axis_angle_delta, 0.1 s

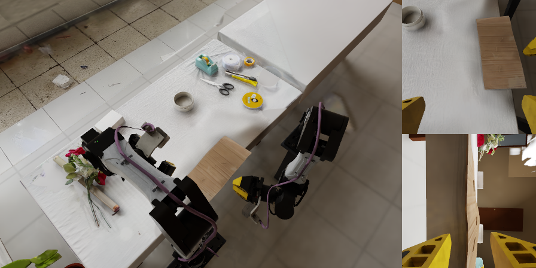R 56 44 10, 90 41 -11, 9 6 99, 38. L 243 203 202, -1 -71 -71, -100 1 1, 94. Camera -111 393 915, 37 -39 -84, -72 -69 0

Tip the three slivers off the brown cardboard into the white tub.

right position: 1.3 0.1 0.0; rotation: -0.04 0.32 -0.95 0.3; gripper: 3.7
left position: 0.0 0.0 0.0
